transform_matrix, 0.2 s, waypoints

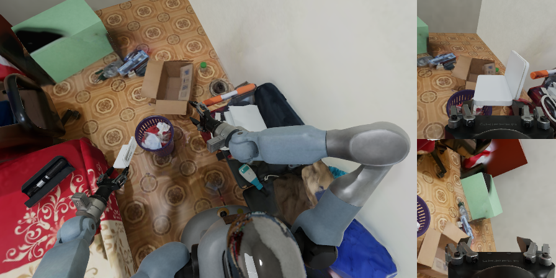R 541 96 434, 76 53 -38, 48 -7 87, 77. L 378 417 333, 80 -28 -53, -21 -96 20, 63. Camera 116 87 1230, 34 -5 -94, -16 -99 0
right matrix: -0.442 0.483 0.756 0.541 0.843 -0.065 0.534 0.096 0.308 0.873 -0.378 0.434; gripper: 0.077
left matrix: 0.561 -0.210 0.801 0.378 0.045 -0.958 -0.283 0.417 0.827 0.195 -0.528 0.333; gripper: 0.063

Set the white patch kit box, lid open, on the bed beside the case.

right matrix: -0.444 0.480 0.757 0.541 0.843 -0.062 0.534 0.096 0.303 0.875 -0.377 0.435; gripper: 0.078
left matrix: 0.532 -0.166 0.830 0.357 0.054 -0.972 -0.229 0.446 0.845 0.166 -0.509 0.328; gripper: 0.050
